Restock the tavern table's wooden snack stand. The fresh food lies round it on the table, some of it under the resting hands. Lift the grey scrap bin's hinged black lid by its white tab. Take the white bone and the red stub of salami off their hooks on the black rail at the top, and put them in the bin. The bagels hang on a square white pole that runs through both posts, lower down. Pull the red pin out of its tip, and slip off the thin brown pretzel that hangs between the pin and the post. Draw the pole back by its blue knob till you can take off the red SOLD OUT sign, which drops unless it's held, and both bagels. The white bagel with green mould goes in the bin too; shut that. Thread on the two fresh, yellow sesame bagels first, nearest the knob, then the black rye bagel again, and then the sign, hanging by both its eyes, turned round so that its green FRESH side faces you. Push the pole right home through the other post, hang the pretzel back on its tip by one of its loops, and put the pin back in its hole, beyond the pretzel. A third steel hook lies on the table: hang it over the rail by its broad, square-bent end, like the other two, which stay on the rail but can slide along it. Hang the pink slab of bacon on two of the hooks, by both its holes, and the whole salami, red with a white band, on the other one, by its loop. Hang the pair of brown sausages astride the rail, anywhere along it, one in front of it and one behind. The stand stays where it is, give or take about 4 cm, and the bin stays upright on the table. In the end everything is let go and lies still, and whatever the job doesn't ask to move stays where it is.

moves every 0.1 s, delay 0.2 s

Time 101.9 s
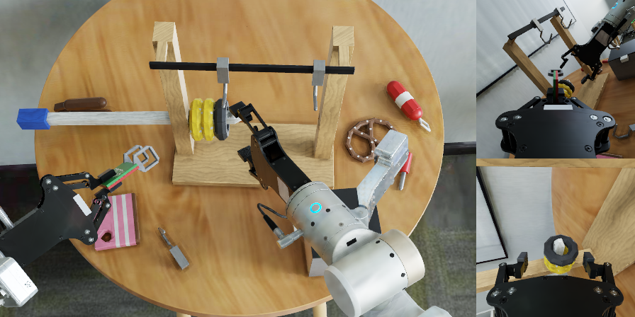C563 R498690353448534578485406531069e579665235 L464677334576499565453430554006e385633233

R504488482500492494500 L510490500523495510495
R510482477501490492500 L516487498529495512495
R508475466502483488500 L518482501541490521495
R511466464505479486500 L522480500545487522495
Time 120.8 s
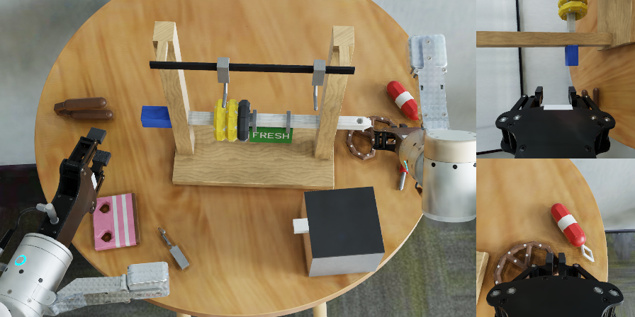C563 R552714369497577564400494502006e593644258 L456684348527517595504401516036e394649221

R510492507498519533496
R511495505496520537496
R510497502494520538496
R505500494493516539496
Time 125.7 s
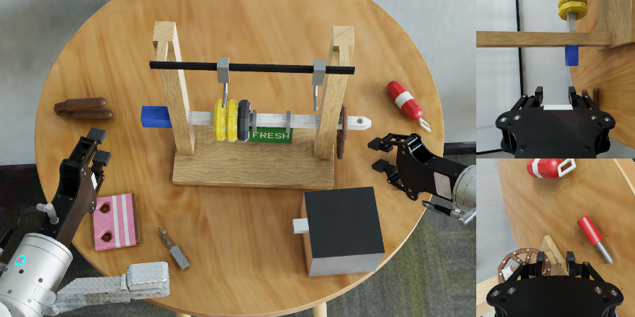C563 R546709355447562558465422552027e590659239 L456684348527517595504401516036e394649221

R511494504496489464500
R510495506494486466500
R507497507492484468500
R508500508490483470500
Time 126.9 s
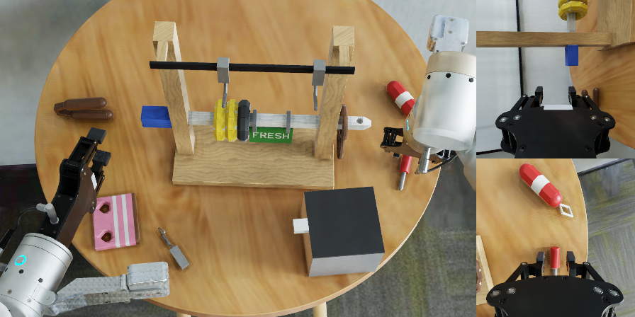C563 R555711356508596527404500527027e581643265 L456684348527517595504401516036e394649221

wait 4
R501507503
R502514505
R501517504
R501516504
R500509502
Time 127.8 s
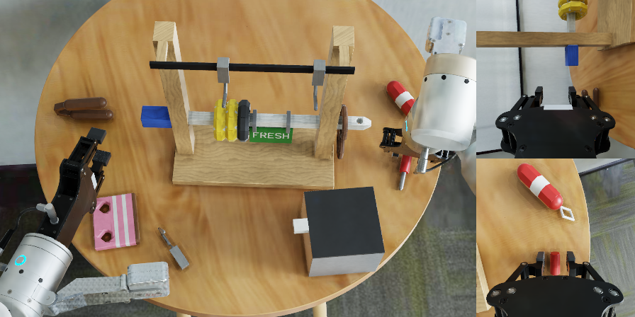C563 R556716358508596527404500527027e579643266 L456684348527517595504401516036e394649221

R501502500
hold
hold
R500499500500500501479
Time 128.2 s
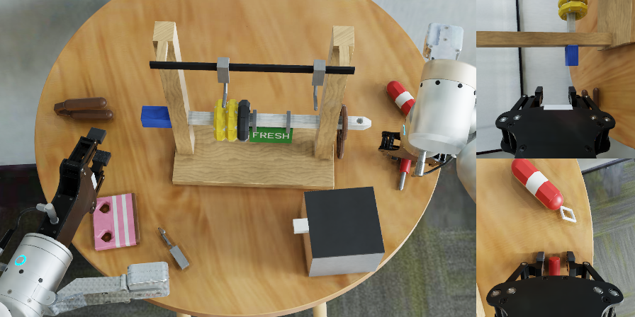C563 R556718358508596527404501527027e578643266 L456684348527517595504401516036e394649221

R500499500500500501479
R500500501500500500488
R499500501500500500495
R499500500500500500495
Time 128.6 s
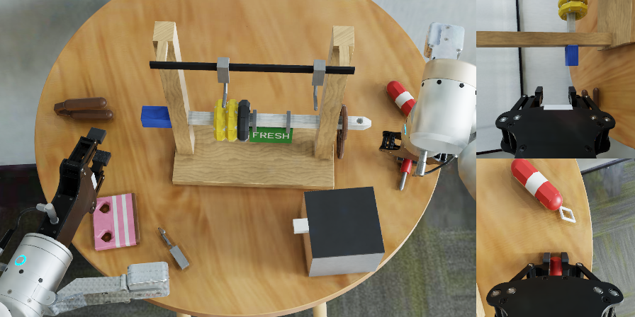C563 R556718358508596527404500527013e578642266 L456684348527517595504401516036e394649221

R499500500500500501495
R499493500501500501490
R499486500
R497479500509494503490
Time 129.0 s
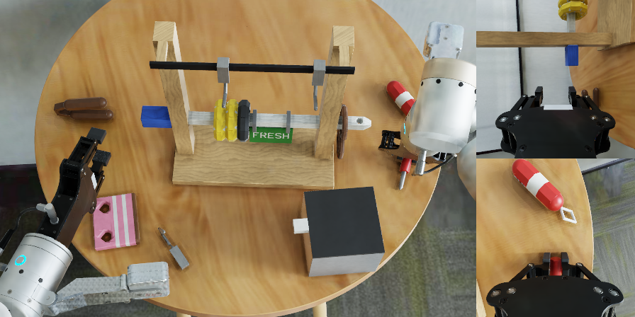C563 R556717359508596527404500527013e580643265 L456684348527517595504401516036e394649221

R493474499516488506490
R493473496522484508490
R490471496527481509490
R490472493529480508490
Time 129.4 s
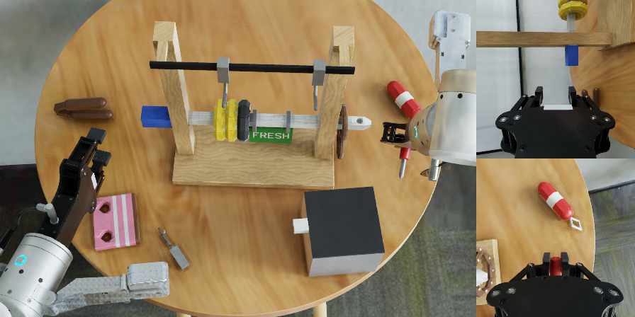C563 R552705360494587549401488511013e592645257 L456684348527517595504401516036e394649221

R489473492530480508490
R488475492531481508490
R489477492531482507490
R486481494532484507490
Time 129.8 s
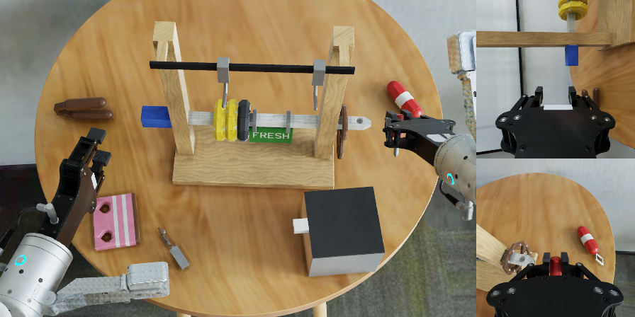C563 R547690361467553578406480473013e608644242 L456684348527517595504401516036e394649221

R486484497532485507490
R484492499529487507490
R484495503528489508490
R487500504519493506490
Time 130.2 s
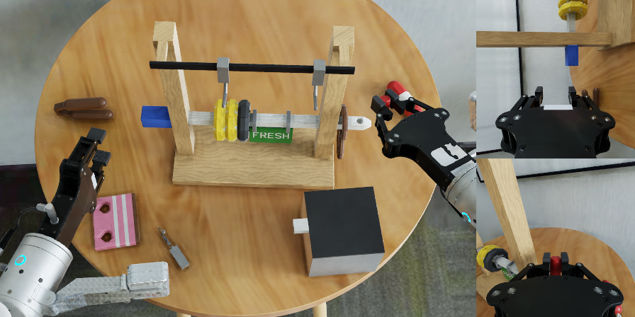C563 R540679360444507583417492445012e607647237 L456684348527517595504401516036e394649221

R492502505512496504490
R496498504506498502490
R500501503
R501499501
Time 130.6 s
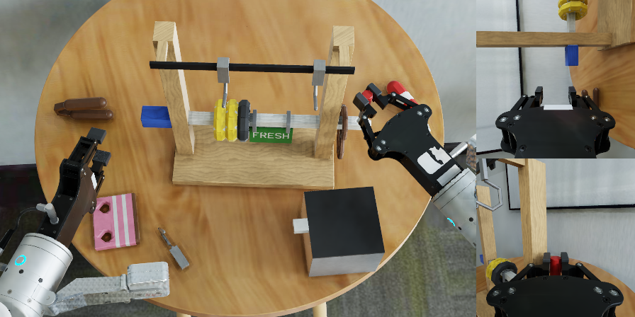C563 R535679361438486577422499437012e599653241 L456684348527517595504401516036e394649221

hold
hold
R501502500500500499490
R502505500499500498490
R502508501
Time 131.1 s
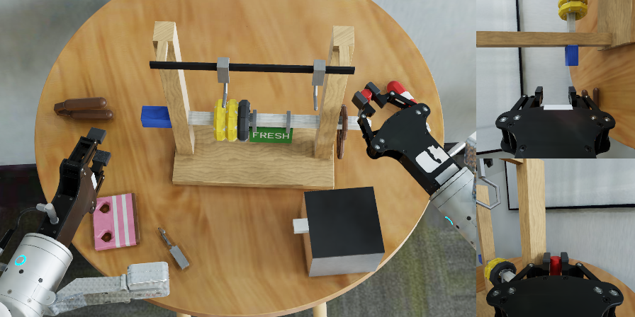C563 R535679361438486577422500437012e598653242 L456684348527517595504401516036e394649221

R501509500
R499511499
R498514499
R499517500
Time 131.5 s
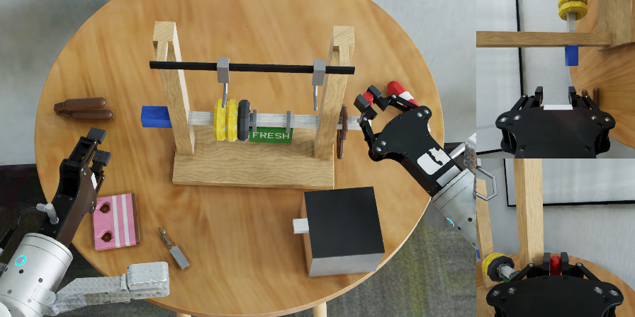C563 R536682362438487577422500437012e597654242 L456684348527517595504401516036e394649221

R501518500
R501510500
R501504500
hold
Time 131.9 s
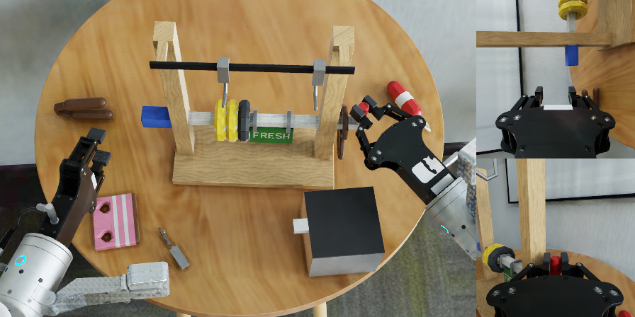C563 R535687361437488577422500437012e594655244 L456684348527517595504401516036e394649221

hold
R501501500500500500524
R501501500500500500524
R500501500500500500519
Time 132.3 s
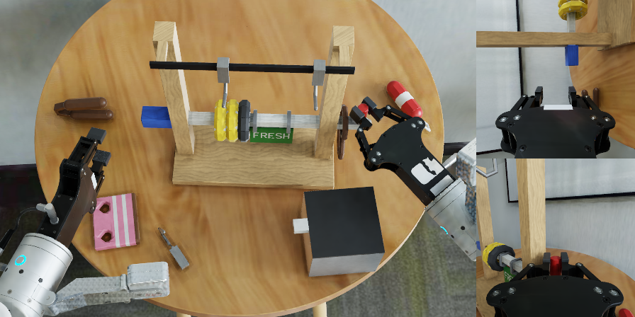C563 R536687361437488577422500437016e594655244 L456684348527517595504401516036e394649221

R499500500500500500505
hold
hold
hold
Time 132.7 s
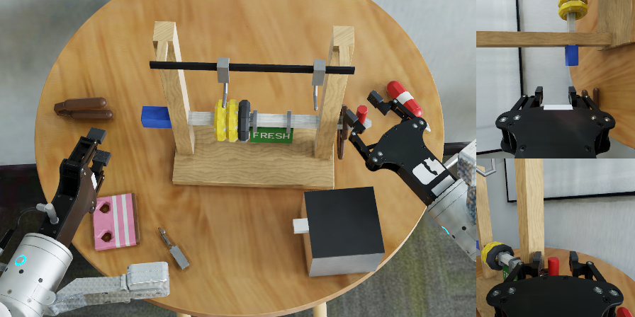C563 R536687361438488577422500437035e594655243 L456684348527517595504401516036e394649221

R504500494
R509501488
R519508491496502496500
R524511497492503493500
R531515508485504487500
R535521517479506481500
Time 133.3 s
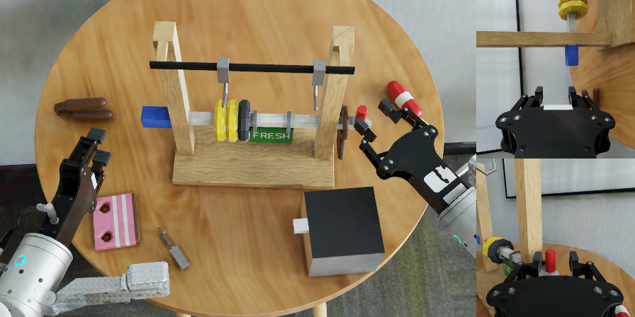C563 R542689359439496579421501439035e600652241 L456684348527517595504401516036e394649221

R531519526476506480500
R524519530474505481500
R516517531475504483500
R513516531475504484500
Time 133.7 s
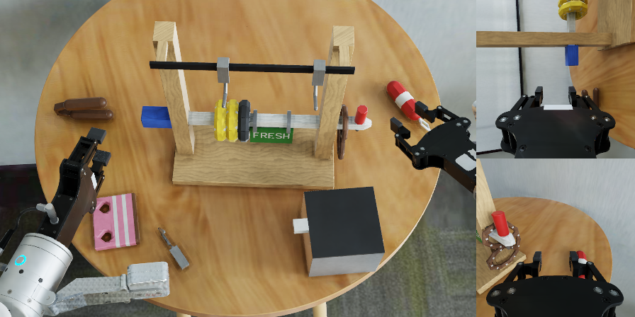C563 R555702367451542576416501446035e605644245 L456684348527517595504401516036e394649221

R507511524482502489500
R503503519490501494500
R504504508494501497500
R501500504
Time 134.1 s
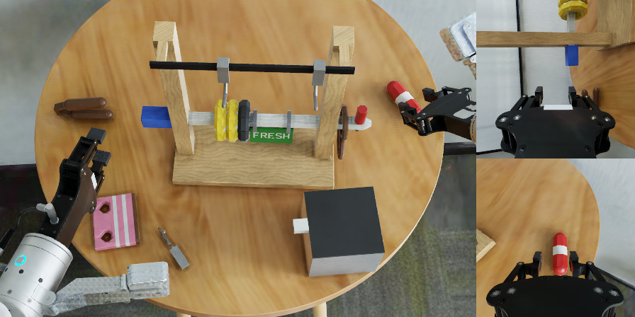C563 R560708376463569562414500449035e599637259 L456684348527517595504401516036e394649221

hold
hold
hold
hold
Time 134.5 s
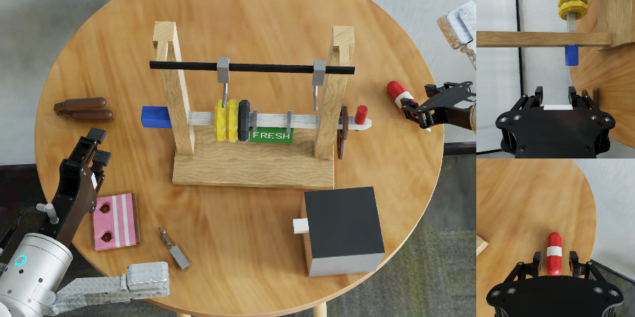C563 R560708377464571561414500449035e596636262 L456684348527517595504401516036e394649221

R498509502500500500506
R497518504500500500506
R496522504
R497520504
R498511503
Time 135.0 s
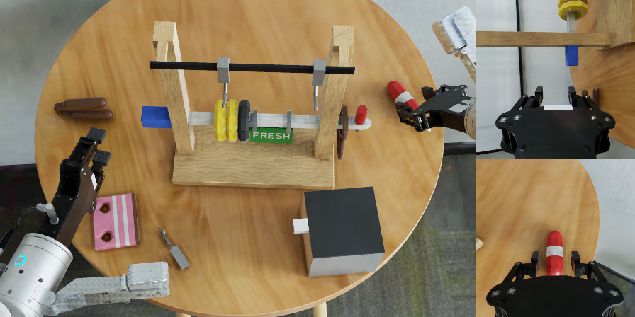C563 R559714378463570561414499449040e592637264 L456684348527517595504401516036e394649221

R499504501
hold
hold
hold
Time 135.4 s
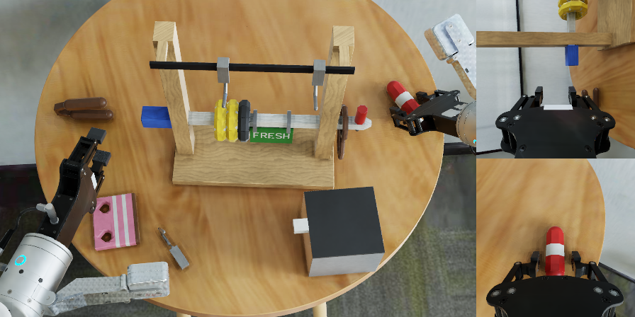C563 R558717379464571561414499449040e588638266 L456684348527517595504401516036e394649221

R500500500501500500471
R500500500500500500471
R501501499500500500481
R501501499500500500491
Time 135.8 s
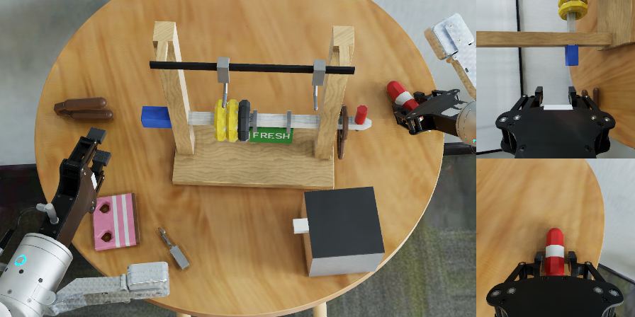C563 R558716379463570561414500449022e589638265 L456684348527517595504401516036e394649221

R501501499500500499491
R501501499500500499491
R500494498
R501487497500499499490
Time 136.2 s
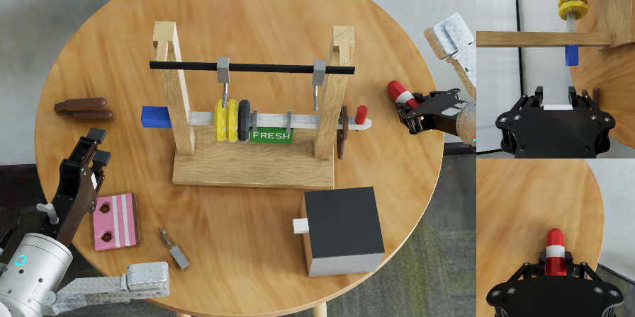C563 R558716379464570561414500449022e590637265 L456684348527517595504401516036e394649221

R500478492504489493490
R500473486508481486490
R499468480512472480490
R497467475514466476490
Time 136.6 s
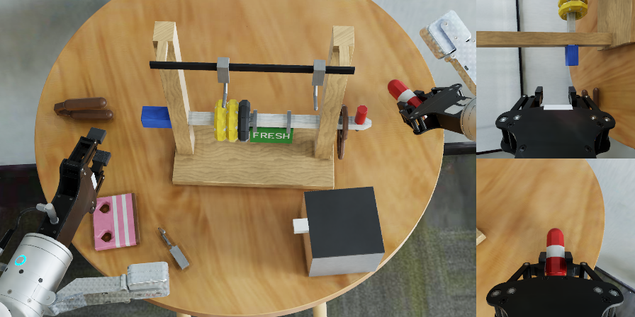C563 R558709376463572559423513437022e597634262 L456684348527517595504401516036e394649221

R498466473516463474490
R497465472517462474490
R495466472517462475490
R492467473518461475490
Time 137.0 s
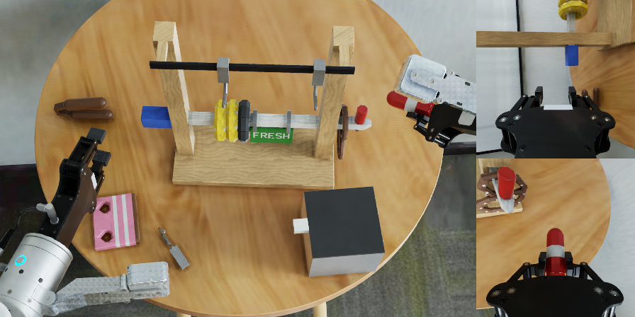C563 R557696365460574555477550416022e610623258 L456684348527517595504401516036e394649221

R487470475519461475490
R484471476520461476490
R478474477521461477490
R475475479522462477490e506489495
